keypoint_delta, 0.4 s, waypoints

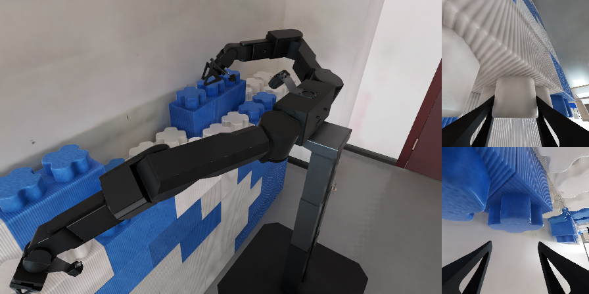R -71 486 1243, -68 72 -12, 17 0 -98, 70. L -493 699 410, -53 84 -9, 17 0 -99, 55. Camera 1640, 0 56 83, 100 0 0

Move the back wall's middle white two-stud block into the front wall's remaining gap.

R500500500500500504501500495 L497509502499500513505502482
